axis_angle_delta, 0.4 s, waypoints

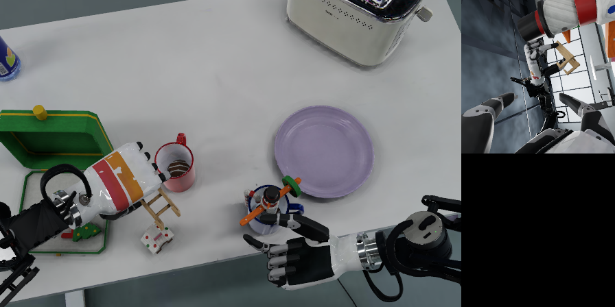R 315 -62 186, 49 82 29, -18 42 -89, 55, tips -7 93 205, -9 170 212, -16 119 145, -37 124 145, -55 128 144. L 410 101 182, 17 -14 -98, 46 -86 20, 38, tips -16 115 185, -12 181 186, 1 134 131, 21 141 129, 39 150 128. Camera 148 9 948, 37 -7 -93, -18 -98 0

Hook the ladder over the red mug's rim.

right position: 0.1 3.0 -0.6; rotation: 0.44 0.83 -0.35 17.9; gripper: 6.1; thumb: 0.0 0.1 0.0; index: 0.0 0.0 0.0; middle: 0.0 0.0 0.0
left position: -0.5 -1.9 0.9; rotation: 0.24 -0.32 -0.92 4.6; gripper: 0.0; thumb: 0.0 0.0 0.0
